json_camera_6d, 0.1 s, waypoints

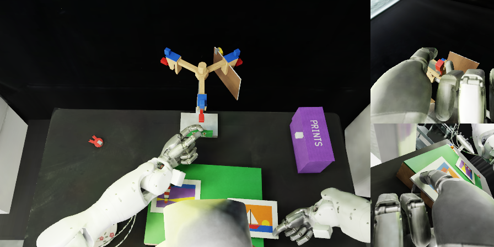R 289 368 1113, -86 49 -16, -14 -52 -85, 2, tips -41 -92 191, -38 -99 191, -22 -77 99, -1 -79 92, 17 -86 81. L 49 29 1098, 83 -42 -35, 22 -32 92, 28, tips -45 80 196, -44 115 196, -20 76 100, 0 78 94, 19 84 83. Camera 1232, -1 -45 -90
{"right": {"position": [0.289, 0.368, 1.113], "rotation": [0.496, 0.703, -0.509, -0.136, -0.516, -0.846], "gripper": 0.002, "thumb": [-0.041, -0.092, 0.191], "index": [-0.038, -0.099, 0.191], "middle": [-0.022, -0.077, 0.099], "ring": [-0.001, -0.079, 0.092], "little": [0.017, -0.086, 0.081]}, "left": {"position": [0.049, 0.029, 1.098], "rotation": [0.505, 0.845, 0.176, 0.223, -0.324, 0.919], "gripper": 0.028, "thumb": [-0.045, 0.080, 0.196], "index": [-0.044, 0.115, 0.196], "middle": [-0.020, 0.076, 0.100], "ring": [0.000, 0.078, 0.094], "little": [0.019, 0.084, 0.083]}}

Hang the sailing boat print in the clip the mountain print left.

{"right": {"position": [0.290, 0.364, 1.104], "rotation": [0.491, 0.705, -0.513, -0.122, -0.527, -0.841], "gripper": 0.000, "thumb": [-0.041, -0.092, 0.191], "index": [-0.038, -0.099, 0.191], "middle": [-0.022, -0.077, 0.099], "ring": [-0.001, -0.079, 0.092], "little": [0.017, -0.086, 0.081]}, "left": {"position": [0.049, 0.028, 1.098], "rotation": [0.511, 0.841, 0.177, 0.217, -0.325, 0.920], "gripper": 0.028, "thumb": [-0.044, 0.082, 0.195], "index": [-0.043, 0.115, 0.196], "middle": [-0.020, 0.076, 0.100], "ring": [0.000, 0.078, 0.094], "little": [0.019, 0.084, 0.083]}}
